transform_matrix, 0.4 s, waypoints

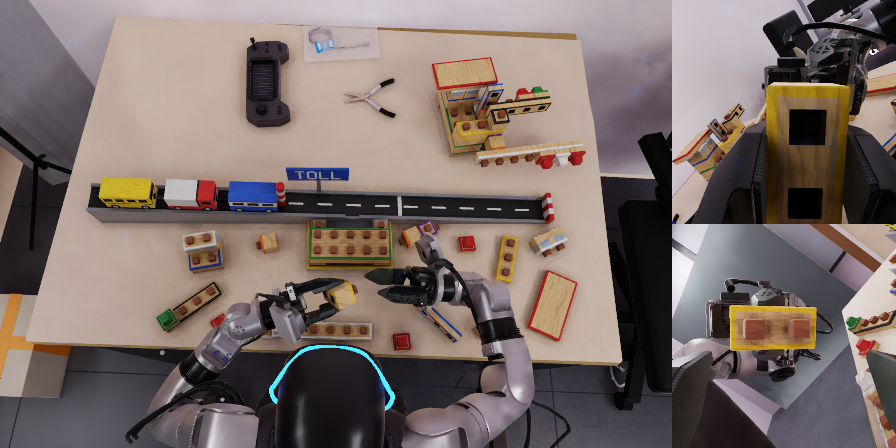R 242 -65 173, -6 97 23, 51 23 -83, 81. L 219 -3 196, 33 -94 11, -77 -33 -55, 31. Camera 49 -6 985, 34 2 -94, 6 -100 0
right matrix: 0.858 0.509 -0.062 0.242 -0.069 0.233 0.970 -0.065 0.508 -0.828 0.235 0.173; gripper: 0.081
left matrix: -0.554 -0.766 0.326 0.219 -0.094 -0.332 -0.939 -0.003 0.827 -0.551 0.112 0.196; gripper: 0.031

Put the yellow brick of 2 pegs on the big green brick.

right matrix: 0.893 0.407 -0.189 0.224 0.012 0.399 0.917 -0.015 0.449 -0.822 0.351 0.189; gripper: 0.082
left matrix: -0.553 -0.770 0.318 0.216 -0.082 -0.330 -0.941 -0.004 0.829 -0.546 0.119 0.197; gripper: 0.000
